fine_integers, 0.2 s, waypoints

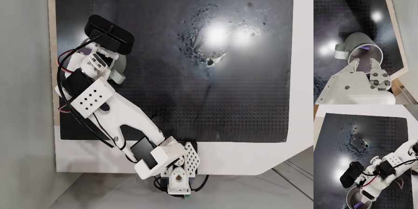R 212 177 126, 23 19 -95, 46 84 28, 21. Camera 163 21 544, -8 6 -100, -1 -100 -6
21195,17721,12642,7475,28511,3689,2138

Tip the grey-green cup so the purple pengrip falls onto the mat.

20493,17547,12521,11529,27661,3768,2226
